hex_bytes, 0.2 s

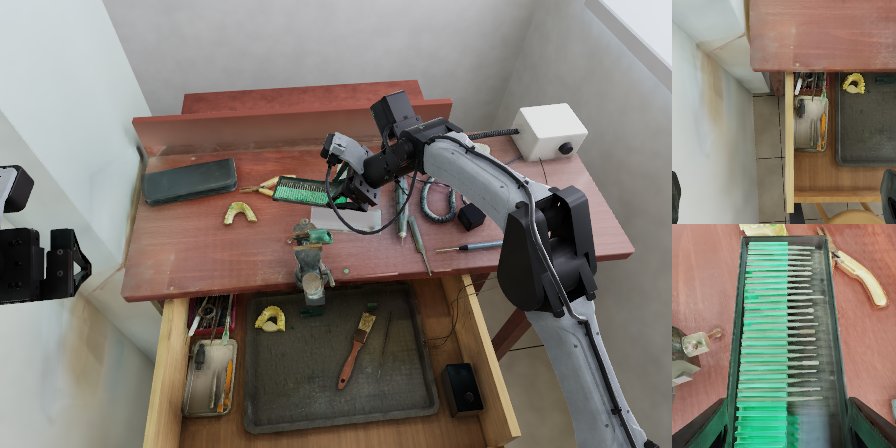R 0 630 540, -71 69 12, 18 1 98, 59. L -329 410 235, -4 89 46, 99 -1 11, 98. Camera 727, 0 81 59, 100 0 0

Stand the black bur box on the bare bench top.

95E74A88C77C80E868841800800800800800800000
